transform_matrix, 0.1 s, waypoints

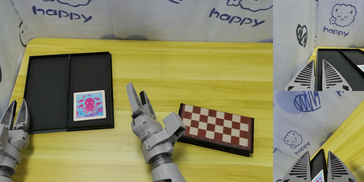R 472 -3 116, 94 30 -14, 6 -58 -81, 60. L 445 388 57, 97 12 -20, 12 -99 0, 23. Camera 35 -16 861, 51 2 -86, 3 -100 0
right matrix: 0.324 0.064 0.944 0.472 -0.758 -0.580 0.299 -0.003 0.567 -0.812 -0.140 0.116; gripper: 0.060
left matrix: 0.203 0.119 0.972 0.445 0.023 -0.993 0.116 0.388 0.979 -0.002 -0.204 0.057; gripper: 0.023

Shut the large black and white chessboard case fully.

right matrix: 0.322 0.068 0.944 0.473 -0.756 -0.581 0.300 -0.004 0.569 -0.811 -0.136 0.116
left matrix: 0.208 0.119 0.971 0.445 0.027 -0.993 0.116 0.388 0.978 0.002 -0.210 0.057
